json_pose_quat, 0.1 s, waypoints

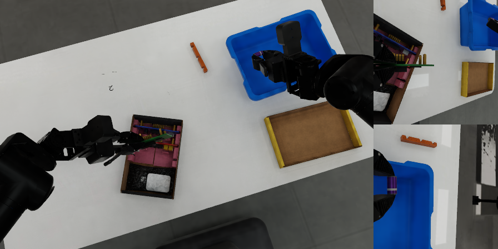R 549 -291 133, 64 13 -76, 13 -99 -7, 27. L 398 114 170, -5 -71 -70, -100 3 3, 3. Camera 209 37 1024, 23 -7 -97, -29 -96 0
{"right": {"position": [0.549, -0.291, 0.133], "rotation": [0.053, -0.936, -0.048, -0.344], "gripper": 0.027}, "left": {"position": [0.398, 0.114, 0.170], "rotation": [0.288, 0.645, -0.659, 0.257], "gripper": 0.003}}

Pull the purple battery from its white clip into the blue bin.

{"right": {"position": [0.569, -0.329, 0.073], "rotation": [0.023, -0.940, -0.044, -0.336], "gripper": 0.013}, "left": {"position": [0.380, 0.109, 0.110], "rotation": [0.218, 0.529, -0.807, 0.142], "gripper": 0.000}}
